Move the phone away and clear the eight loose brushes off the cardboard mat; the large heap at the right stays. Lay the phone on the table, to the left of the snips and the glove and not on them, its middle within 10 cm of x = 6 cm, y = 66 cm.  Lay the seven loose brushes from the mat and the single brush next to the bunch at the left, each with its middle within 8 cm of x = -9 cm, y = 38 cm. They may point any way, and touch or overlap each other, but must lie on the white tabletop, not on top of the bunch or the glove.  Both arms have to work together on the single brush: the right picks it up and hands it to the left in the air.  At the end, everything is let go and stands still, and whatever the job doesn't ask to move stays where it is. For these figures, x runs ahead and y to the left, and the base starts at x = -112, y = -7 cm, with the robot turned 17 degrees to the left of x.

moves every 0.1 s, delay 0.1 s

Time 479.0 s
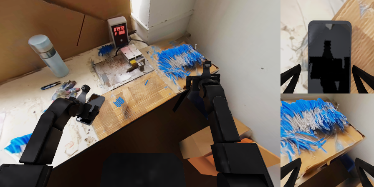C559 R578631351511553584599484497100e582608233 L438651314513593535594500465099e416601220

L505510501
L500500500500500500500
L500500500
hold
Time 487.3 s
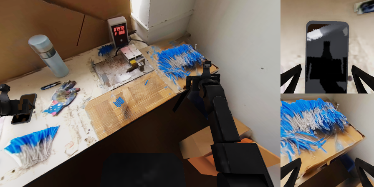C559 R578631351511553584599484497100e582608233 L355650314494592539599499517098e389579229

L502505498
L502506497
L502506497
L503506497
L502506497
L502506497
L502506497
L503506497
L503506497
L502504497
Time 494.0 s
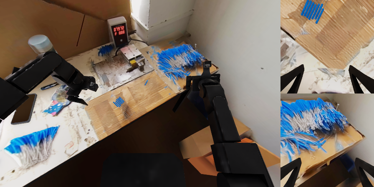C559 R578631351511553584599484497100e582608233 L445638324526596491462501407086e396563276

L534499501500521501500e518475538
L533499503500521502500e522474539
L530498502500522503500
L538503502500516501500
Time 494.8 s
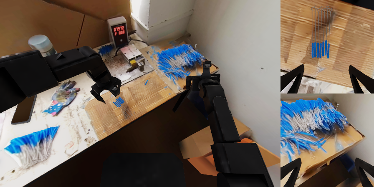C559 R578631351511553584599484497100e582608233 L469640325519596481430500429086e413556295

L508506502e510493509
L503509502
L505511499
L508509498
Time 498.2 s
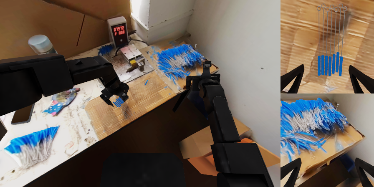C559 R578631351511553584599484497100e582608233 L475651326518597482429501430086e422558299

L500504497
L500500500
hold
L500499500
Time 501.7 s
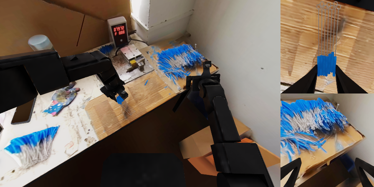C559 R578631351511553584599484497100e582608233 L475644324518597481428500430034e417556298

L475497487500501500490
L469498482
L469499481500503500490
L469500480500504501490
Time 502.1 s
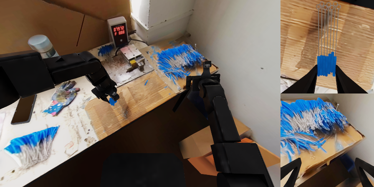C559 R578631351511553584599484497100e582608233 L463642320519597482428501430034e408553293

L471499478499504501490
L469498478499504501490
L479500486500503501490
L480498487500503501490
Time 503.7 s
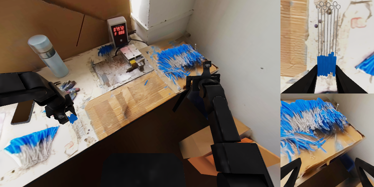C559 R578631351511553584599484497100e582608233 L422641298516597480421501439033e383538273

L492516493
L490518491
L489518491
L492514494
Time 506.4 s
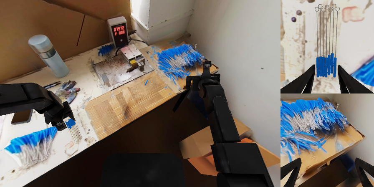C559 R578631351511553584599484497100e582608233 L418651296516597480420501440044e384542273

hold
R492500500500498499460 L500492500
R485501501499497498460 L501484500
R479501502498492495461 L507472499499498498500
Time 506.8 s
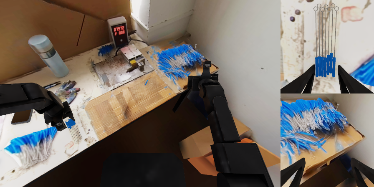C559 R577631351511553584598482499064e583607233 L418650295515597479420499441044e383540272

R474502502498487494481 L512462500499495496500
R482500502499489495500 L510467502500496496500
R492498503499488492500 L512476503499492494486
R490497504498485490500 L514481500496486492486
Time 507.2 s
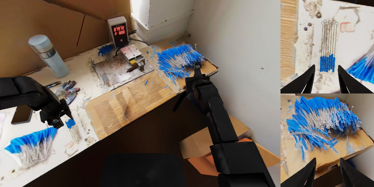C559 R568633351500555583596476516044e585606235 L423640293522594475425500433037e381537270

R488497504498483489500 L509484502496485492493
R487498504498483489500 L506486502496484492500
R489501503497483489500 L503491500495483493500
R489502503497483489500 L501492500495483494500
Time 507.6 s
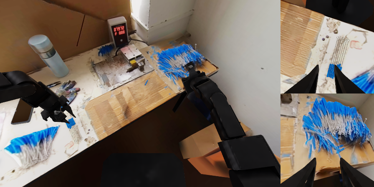C559 R561632352486559580584465540044e593603240 L429635294540588475442503419029e379536267

R490502503497483489500 L502492501495483494500
R490502503497483489500 L503492501495483493500
R490502504497483489500 L503493501495483493500
R490502503497483489500 L502493500494482493500
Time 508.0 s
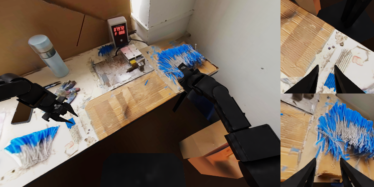C559 R555632352475564572565456562044e599598247 L434632293555581478463501407029e378537264

R491502503497484489500 L502493501494483494500
R491503503497484489500 L502494501495483494500
R491503503497483489500 L504494502495483493500
R491503503497484489500 L503495499495484494500
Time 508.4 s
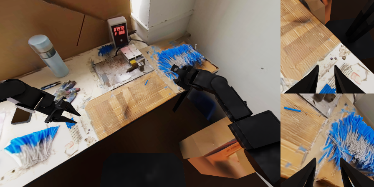C559 R548633352467571562541452577044e603592257 L438630293568571485485494401029e377538261

R492503504497484489500 L503494500495483493500
R491503503497483489500 L503493499494483493500
R493503503497484489500 L503494499494484494500
R493503503497484489500 L505494500495484493500
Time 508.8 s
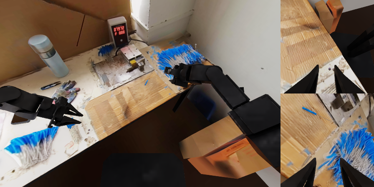C559 R542633353463578550513451586044e603586268 L442628293578562497508485401029e375540257

R493504503497484489500 L507492499495484493500e495502484
R492503504497484489500 L507492496494485493500e495501484
R490503503497484489500 L510490496495484491500
R486503503497483490500 L510490497495485492500
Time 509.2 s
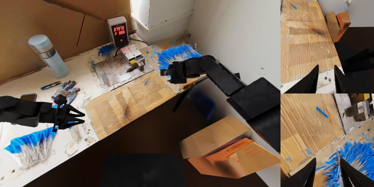C559 R539634353464585538485454588044e602578279 L446627294583554513531475408029e374542253

R482503502497483490500 L510490494494486492500
R483502502497483490500 L511490496494486492500
R484502502497483490500 L511490495494486492500
R487503503497483489500 L511490494495486492500
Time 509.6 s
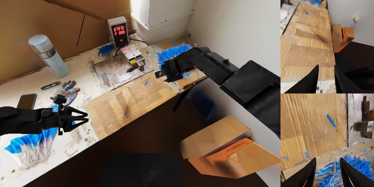C559 R532635354467591526457462582044e596569291 L450625294584546528547462420029e374543250

R486502503497483489500 L512489494494485491500
R486502503497483489500 L512490494494485491500
R486502503498483489500 L513489494494486491500
R488503503498484488500 L513489494494486491500
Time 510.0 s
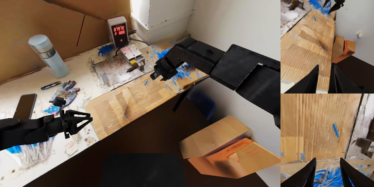C559 R526636354475596514433472569044e586559301 L454624294581539544559449437029e374545248

R488503503497483489500 L514488495495486491500
R488502504498483489500 L515489494494486490500
R490502505499484488500 L516488495494486490500
R489503505498483488500 L518488496494486490500
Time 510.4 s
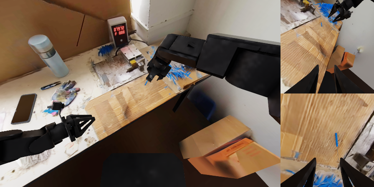C559 R520637353486599504415485550044e571550309 L456622293572536560566438457029e374547245

R485506505499484489500 L522486497495486489500
R484506507500486490500 L521486497496488490500e504514492
R489506505499490492500 L517487497497493492500e503511493
R497507507501496494500 L513488499498495495500
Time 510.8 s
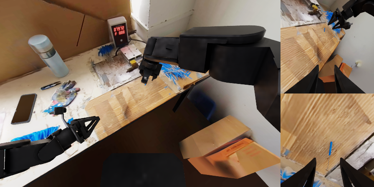C559 R512640353496600498405497531044e556546311 L462620291565533569565428474029e375552244

R501508508502500497500 L510490501500496497500
R502509505 L513489499500498496500
R500508502 L511491499499498496500
R497510498 L509491500499498497500
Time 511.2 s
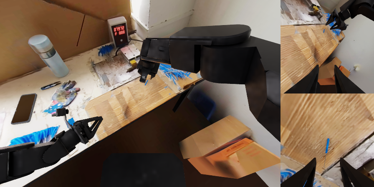C559 R512641357498600501405498531044e550547311 L464619291562532572564427477029e376554243

R497510497 L508492500499498497500
R497509499 L509491500500498497500
R498508500500499498500 L508491500500498497500
R499506500 L507491500
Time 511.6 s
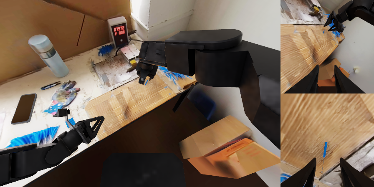C559 R511644357498600501405498530044e547549310 L466618291560532573564426480029e376555243

R500503499 L505493500
R502502500 L503494501
R502501500 L503494501
R502501500 L503494501
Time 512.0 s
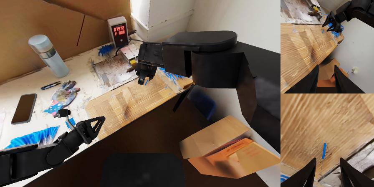C559 R510645356499600501405499530044e545549310 L466618291560532573564425480029e376556243

R501501499 L503494501
R502501500 L503494501
L502495500
R502501499 L501497500
R502501499 L500498500
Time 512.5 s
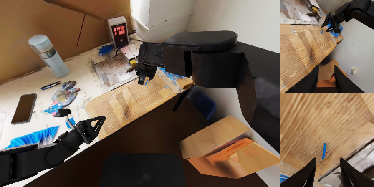C559 R510645356499600501405499530044e545549310 L467617291561531573563425480029e376556243

L500498501
L500498501
R501501500 L500498500
R501501500 L500498500
L500498500
L500498500
L500498500
hold
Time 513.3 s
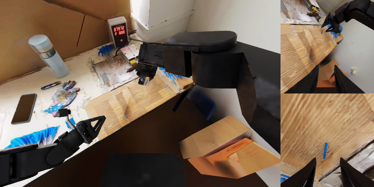C559 R511645357500600501405499530044e545549309 L467617291561531573563425480029e376556243

hold
hold
hold
hold
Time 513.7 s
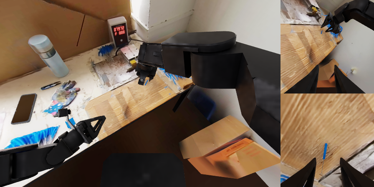C559 R511646356500600501405500530044e545550309 L467617291561531573563425480029e376556243

hold
R501502498
R502504497
R502504497
R503504497500501501500
R504504497
R503503497
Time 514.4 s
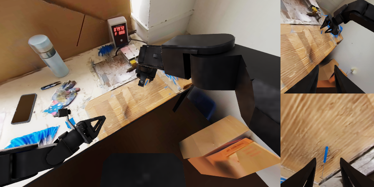C559 R511648355500600502405500530044e545551309 L467617291561531573563425480029e376556243

R503504498
R503505499
R503504500
R504504501
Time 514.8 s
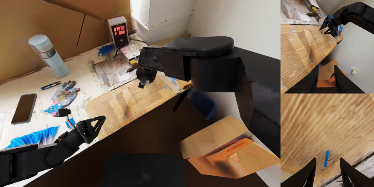C559 R512650354500600501405499530044e545552308 L467617291561531573563425480029e376556243

R502504502
R499502501
R498504499
R500500500
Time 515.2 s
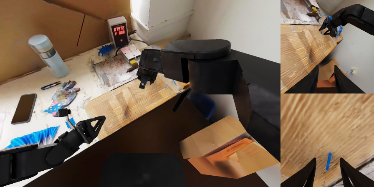C559 R512651355499600500405499531044e544553308 L467617291561531573563425480029e376556243

R500500500
hold
hold
R500501500500500500460
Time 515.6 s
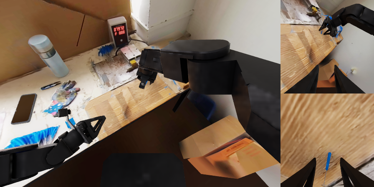C559 R512651355499600500405499531045e543553308 L467617291561531573563425480029e376556243

R500501500500500500460
R497501499500499501470
R497502497500499500491
R498496497
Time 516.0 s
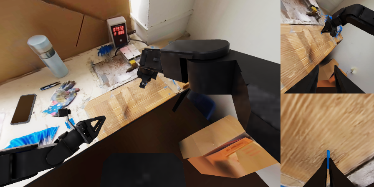C559 R512651356499600501405499531004e544553308 L467617291561531573563425480029e376556243

R498489496
R497479497
R500473500
R501476506
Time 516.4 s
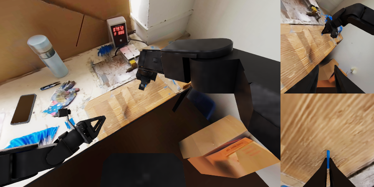C559 R513648353502600500405502530004e546552309 L467617291561531573563425480029e376556243

R498486506
R498494500
R499495501
R498495500
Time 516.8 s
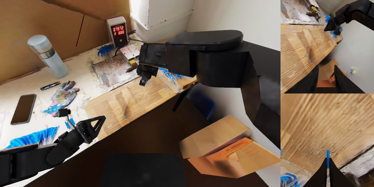C559 R512645355502600502404501529004e548549310 L467617291561531573563425480029e376556243

R499495500
R499495500
R499495500
R499495501
R500496501
R501497501
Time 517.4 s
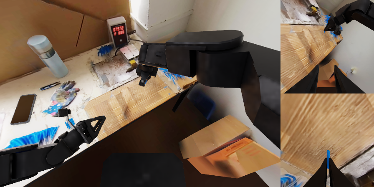C559 R512645355501600501404501529004e548549310 L467617291561531573563425480029e376556243

R501497501
R501497501
R501497501
R501497501
R501498501
R501498501
hold
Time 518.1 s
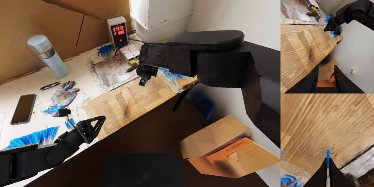C559 R512645354500600501404500530004e549549310 L467617291561531573563425480029e376556243

hold
R500491500499501501497 L501499501
R500483499 L501500502
R497477499495505504497 L502500504
R492473497490508508497 L504501506
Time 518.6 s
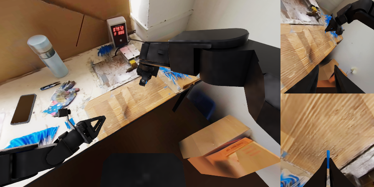C559 R512641352498600495406499534004e551547311 L467617291560531573563425480029e377556243

R492478498489510508497 L506502507
R495484498489511508497 L506502507
R496488498489513507497 L504503509
R495489498489514506497 L503503511
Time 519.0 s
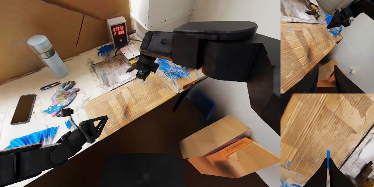C559 R508634348483596478412495547004e552544312 L470617292561531573562424481029e378558244

R493490498489514506497 L503503511
R490491495489513506497 L503503510
R486492493489513506497 L503504510
R486493492488513506497 L503504511
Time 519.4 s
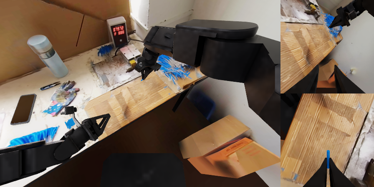C559 R506630346469589467423497564004e552544312 L471618294561531573562424481029e379560245

R487494493488514505497 L503504511
R488498491488514504497 L503503511
R487499489488514505497 L503503510
R487499489488515504497 L503503511
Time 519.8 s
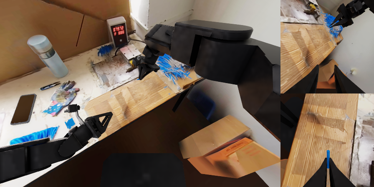C559 R501628342455579459437505578004e551546311 L473619296561531573562424481029e380562246

R488498490488515504497 L503504511
R487497491488514504497 L503503511
R487497490488514504497 L503503510
R487498490488515503497 L503503511
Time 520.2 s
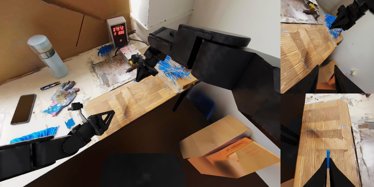C559 R497626339443570457454516587004e553551310 L475620298561531573562424481029e382564247

R488497490487516504497 L503504511
R493498491486517504497 L503504511
R496499493486518504497 L503504511
R495499492486518504497e525550471 L503503511
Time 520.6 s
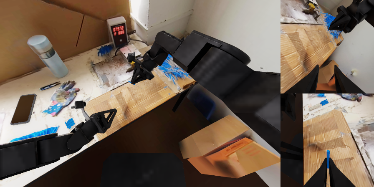C559 R493624335433562459472530591004e559562304 L477621301561531573562424480029e383566248

R492500490486518504497 L503503511
R495504486486516502497 L503502510
R493501484489513502497e525529474 L503501511
R491493489491513502497e527519480 L503503511
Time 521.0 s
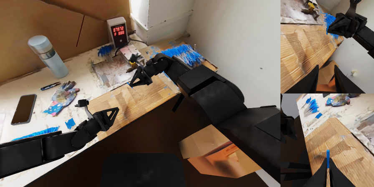C559 R488625332417545469496552585004e566581291 L478623303561531573562424480029e385568250

R496498486493508496497 L503503511
R488490487491511501497 L503503511
R487494483490512502497 L503502511e504507501
R490494486490512502497 L503502511e504507501
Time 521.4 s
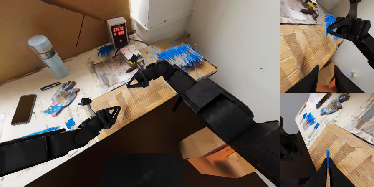C559 R486624329415546476513563576004e572589282 L480623306561531573562424480029e386569251

R492492489491512501497 L503502510
R491490490493511500497 L503505506
R492491489495507501497 L502504505
R494493491497504501497 L500504504
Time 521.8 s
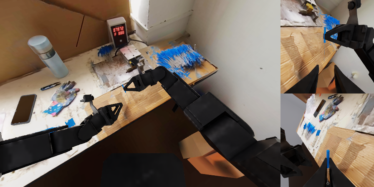C559 R483623325411543484524573564004e574595273 L481623308561530573562424480029e387571251

R495495494498503500497 L500504503
R493494493499502501497 L500503503
R493496493499502500497 L501502503
R493497492499502500497 L501502503
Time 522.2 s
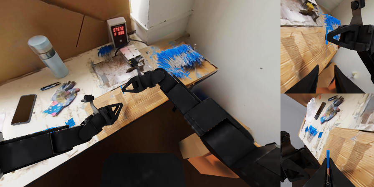C559 R482622324411543487528575560004e574598269 L481624308561531573562424481029e388571251

R493496494 L501503502
R495497496 L500503502
R496498498 L499503502
R496498498 L500502502
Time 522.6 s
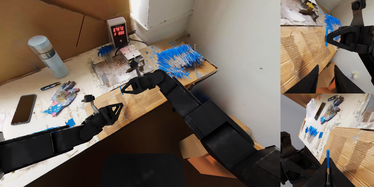C559 R482621323410543488528575560004e574599268 L482624308561531573562424481029e388572251

R496498498 L500502502
R496498498 L500502503
R496499498 L500502502
R496499498 L500502502
R496499498 L500502502
R496499498 L500502502
R496499498 L500502502
R496499498 L500501502
R496498498
R497498499
R498498500
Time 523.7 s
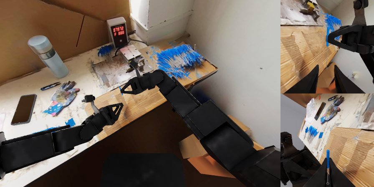C559 R481621322410543488528575560004e573599268 L482625308560531573562424481029e388572252

hold
L500498501
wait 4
L504501505
L507503509
L508503510
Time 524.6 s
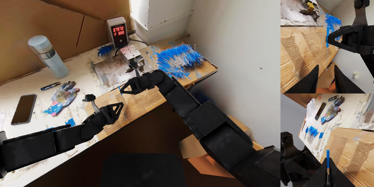C559 R481621322410543488528575560004e573599268 L483626310561531573562424480029e389573252

L505503508
L501503505
L502502504
L504501505
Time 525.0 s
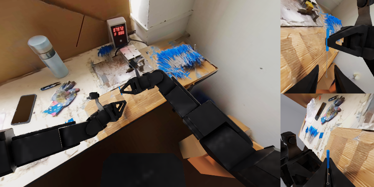C559 R481621322410543488528575560004e573599268 L485627312561531573563425480029e392575254

L505501506
L504501506
L502501504
L501500503500500501470
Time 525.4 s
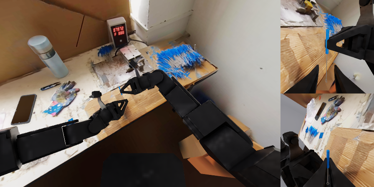C559 R481621322410543488528575560004e573599268 L486628314561531573563425480029e393576255

L500499501500500501470
L500499500499500500485
L500499500499500500495
L500499500500500500495
